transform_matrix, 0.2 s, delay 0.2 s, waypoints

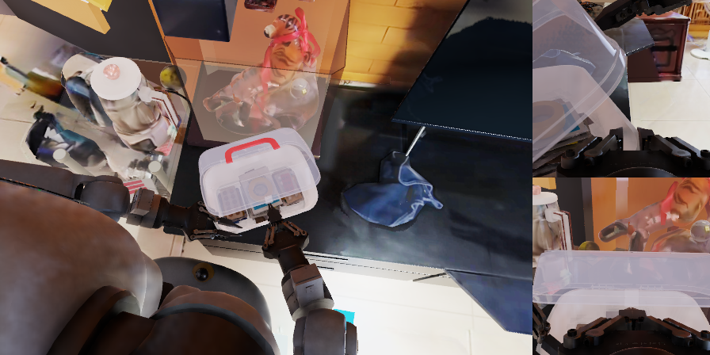R 267 -200 184, 77 48 -42, 53 -85 1, 0. L 218 -135 89, 8 -91 -40, -100 -9 0, 16. Camera 60 -241 908, 35 8 -93, 23 -97 0
right matrix: 0.352 0.532 0.770 0.267 0.229 -0.846 0.481 -0.200 0.907 0.007 -0.420 0.184; gripper: 0.000
left matrix: 0.040 -0.996 0.083 0.218 -0.400 -0.092 -0.912 -0.135 0.915 0.003 -0.402 0.089; gripper: 0.016

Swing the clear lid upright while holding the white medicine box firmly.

right matrix: 0.356 0.530 0.770 0.262 0.224 -0.848 0.480 -0.194 0.907 0.001 -0.421 0.210
left matrix: -0.009 -1.000 -0.025 0.204 -0.409 0.027 -0.912 -0.130 0.912 0.002 -0.409 0.088; gripper: 0.000
